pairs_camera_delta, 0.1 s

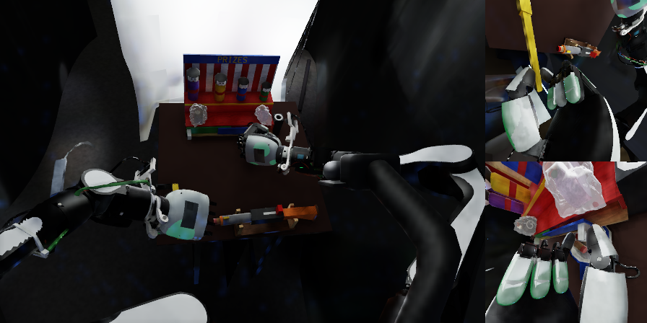R 42 -79 969, -16 5 99, 99 -3 16, 27, tips 45 98 68, 47 46 72, 21 76 6, 35 73 -11, 48 72 -25. L -142 144 712, -20 66 72, 97 5 22, 9, tips 31 -88 70, 31 -52 72, 20 -73 13, 36 -71 1, 49 -73 -16. Camera 800, 13 -54 -83

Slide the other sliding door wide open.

R: position x=-34 y=+3 z=-7 rotation rx=-0.3 ry=-1.3 rz=-0.3 grip=+6 thumb thumb_x=+0 thumb_y=-1 thumb_z=+0 index index_x=+0 index_y=+1 index_z=+0 little little_x=+0 little_y=+0 little_z=+0 | L: grip=-9 thumb thumb_x=+0 thumb_y=+0 thumb_z=+0 index index_x=+0 index_y=+0 index_z=+0
